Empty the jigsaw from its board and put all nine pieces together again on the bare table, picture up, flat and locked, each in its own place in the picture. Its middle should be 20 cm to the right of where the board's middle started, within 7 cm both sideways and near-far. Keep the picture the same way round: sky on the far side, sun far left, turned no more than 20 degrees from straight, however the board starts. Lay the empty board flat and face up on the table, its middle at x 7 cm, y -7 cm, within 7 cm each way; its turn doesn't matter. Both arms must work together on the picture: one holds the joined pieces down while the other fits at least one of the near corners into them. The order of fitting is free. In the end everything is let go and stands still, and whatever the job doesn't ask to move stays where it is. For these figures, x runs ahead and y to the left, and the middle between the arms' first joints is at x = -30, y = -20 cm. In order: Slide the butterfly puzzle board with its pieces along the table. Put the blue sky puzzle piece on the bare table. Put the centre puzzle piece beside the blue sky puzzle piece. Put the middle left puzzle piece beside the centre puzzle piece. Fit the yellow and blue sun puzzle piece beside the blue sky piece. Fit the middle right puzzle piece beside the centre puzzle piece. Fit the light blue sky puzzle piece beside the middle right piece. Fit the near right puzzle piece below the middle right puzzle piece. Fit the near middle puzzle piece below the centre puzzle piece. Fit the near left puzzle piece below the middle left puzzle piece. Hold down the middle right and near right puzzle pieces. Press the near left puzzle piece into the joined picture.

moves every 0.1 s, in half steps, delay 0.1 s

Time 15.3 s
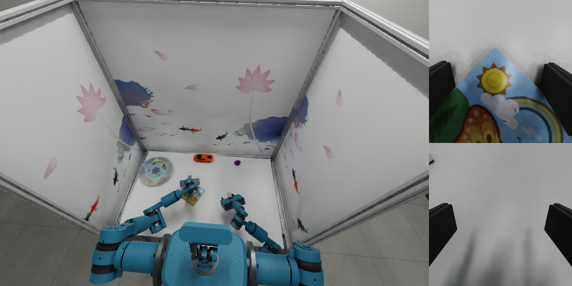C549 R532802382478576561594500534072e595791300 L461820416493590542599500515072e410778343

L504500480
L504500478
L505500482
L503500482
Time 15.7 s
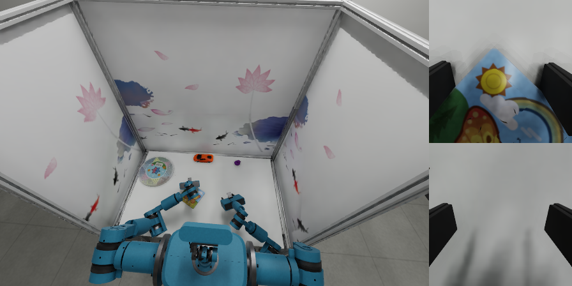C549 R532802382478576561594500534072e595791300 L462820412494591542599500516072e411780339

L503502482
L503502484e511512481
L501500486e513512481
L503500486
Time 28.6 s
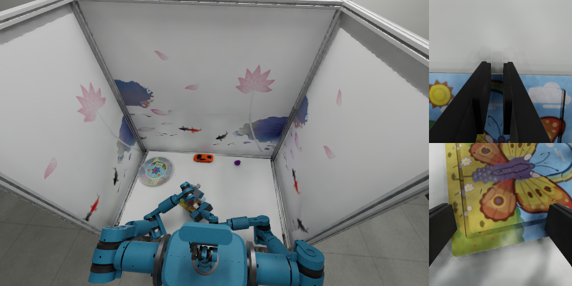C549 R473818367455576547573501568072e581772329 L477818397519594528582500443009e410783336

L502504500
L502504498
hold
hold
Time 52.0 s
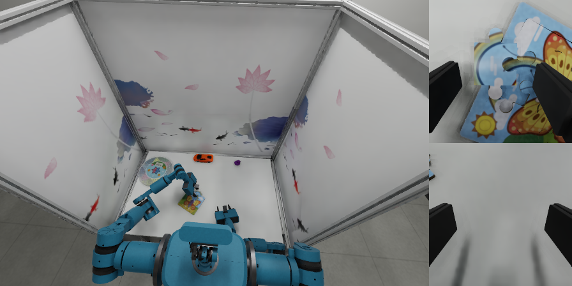C549 R524809366486563577598500518072e602791298 L475816395535592485486489402060e395763357

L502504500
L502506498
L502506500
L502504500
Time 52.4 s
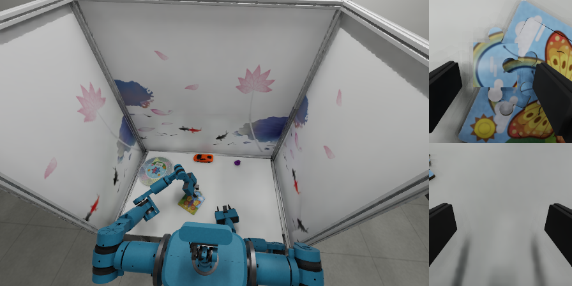C549 R524809366486563577598500518072e602791298 L475817395535592485487489401060e395764357

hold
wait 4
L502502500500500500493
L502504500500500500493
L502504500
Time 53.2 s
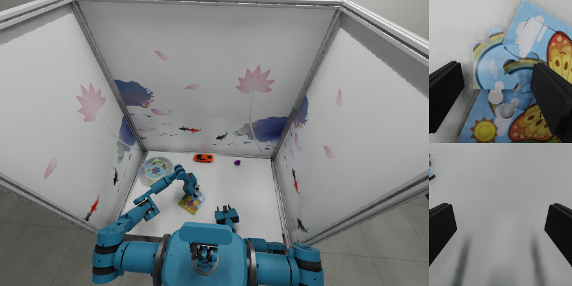C549 R524809366486563577598500518072e602791298 L475817395535592485486489402055e395764356

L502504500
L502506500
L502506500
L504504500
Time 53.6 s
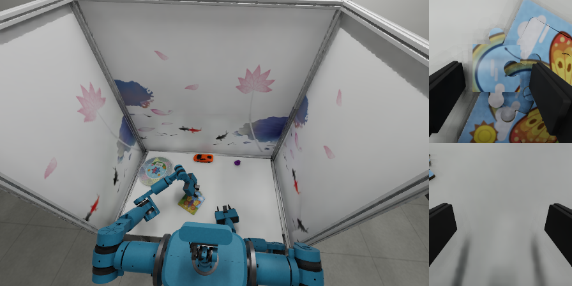C549 R524809366486563577598500518072e602791298 L476818395535592485486489401054e396764356

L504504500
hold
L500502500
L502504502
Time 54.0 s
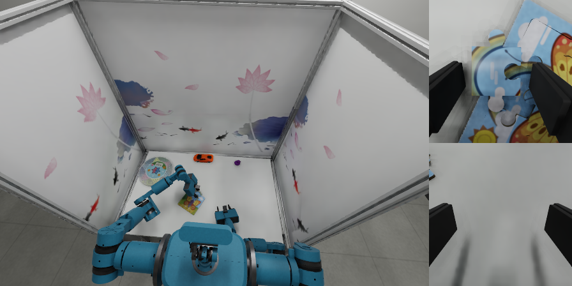C549 R524809366486563577598500518072e602791298 L476819395535592485486489402054e396765356

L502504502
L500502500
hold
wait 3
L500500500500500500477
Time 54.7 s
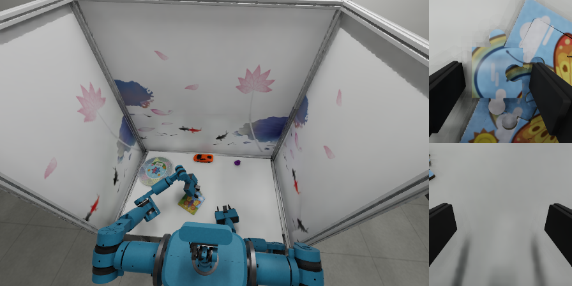C549 R524809366486563577598500518072e602791298 L476819395535592485486489402054e397765356

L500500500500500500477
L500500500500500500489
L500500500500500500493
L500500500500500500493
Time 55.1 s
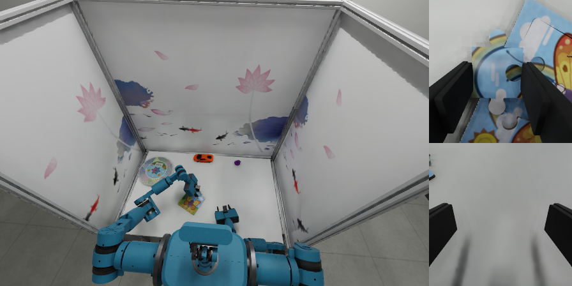C549 R524809366486563577598500518072e602791298 L476819395535593485486489402039e397764356

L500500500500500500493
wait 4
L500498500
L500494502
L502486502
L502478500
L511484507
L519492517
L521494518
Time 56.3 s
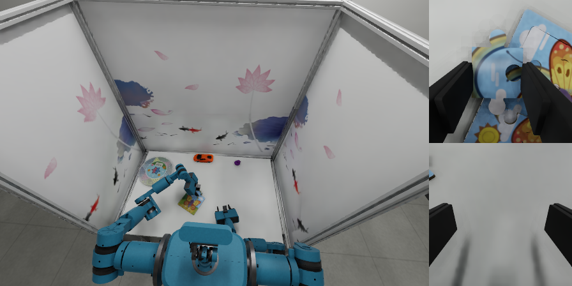C549 R524809366486563577598500518072e602791298 L479816397535593485486489402039e399762358

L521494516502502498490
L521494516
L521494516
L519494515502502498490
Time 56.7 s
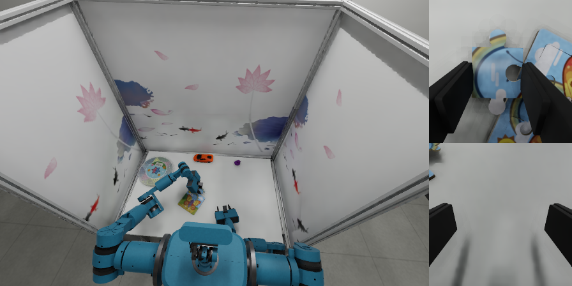C549 R524809366486563577598500518072e602791298 L483815401535592486485491402038e404760360

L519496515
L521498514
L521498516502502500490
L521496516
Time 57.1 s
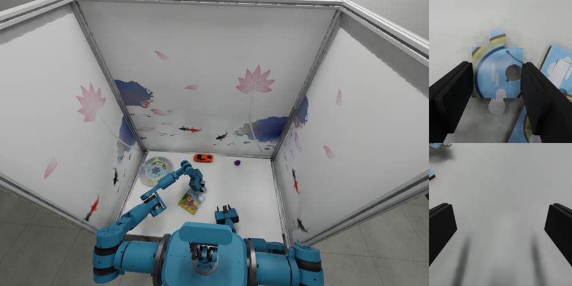C549 R524809366486563577598500518072e602791298 L488815404536592486484492402038e408757362

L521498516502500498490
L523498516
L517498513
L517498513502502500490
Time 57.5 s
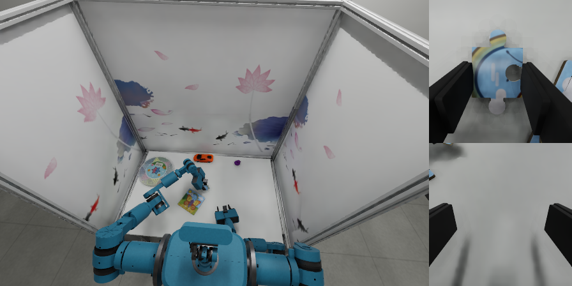C549 R524809366486563577598500518072e602791298 L492815407537592487484493402038e413754363

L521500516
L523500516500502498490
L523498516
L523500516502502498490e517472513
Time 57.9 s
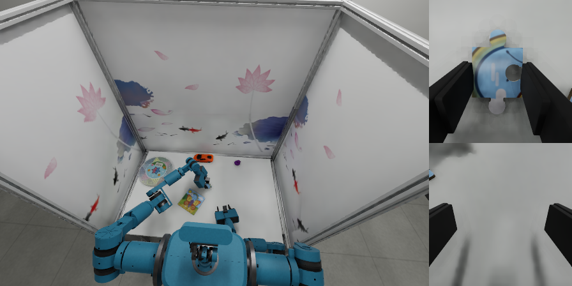C549 R524809366486563577598500518072e602791298 L496815411537592487482494402038e417750365

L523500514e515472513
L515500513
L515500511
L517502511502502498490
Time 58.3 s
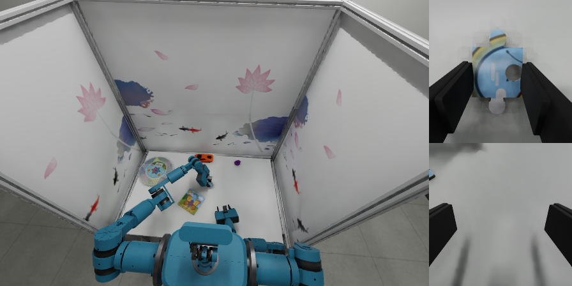C549 R524809366486563577598500518072e602791298 L500815414538592488481495402038e422745366

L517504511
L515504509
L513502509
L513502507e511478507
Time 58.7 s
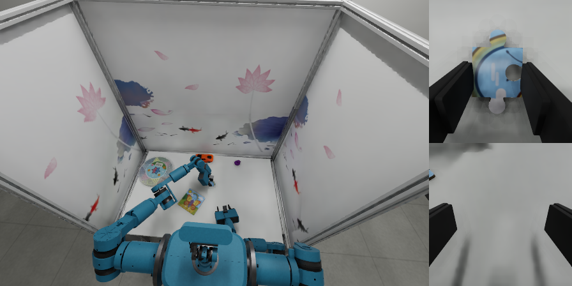C549 R524809366486563577598500518072e602791298 L503816416539591488480496402038e426742367

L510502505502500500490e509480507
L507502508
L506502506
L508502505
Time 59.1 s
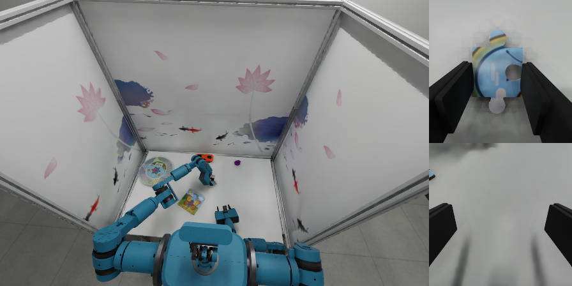C549 R524809366486563577598500518072e602791298 L505817418539592489480497402038e429739368

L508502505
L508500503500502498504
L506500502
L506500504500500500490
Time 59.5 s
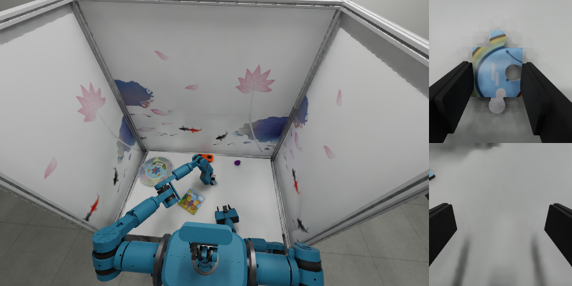C549 R524809366486563577598500518072e602791298 L506817419539591489479497402038e432736368

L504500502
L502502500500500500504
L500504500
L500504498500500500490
